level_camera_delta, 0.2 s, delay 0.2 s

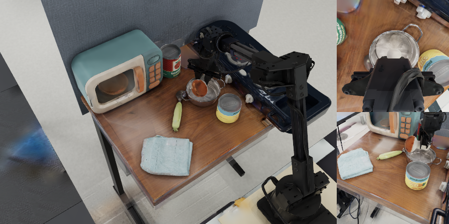R 97 720 637, 2 100 -1, 89 -2 -46, 17. Camera 790, 0 81 59, 100 0 0

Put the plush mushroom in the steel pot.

R508502508502500501492
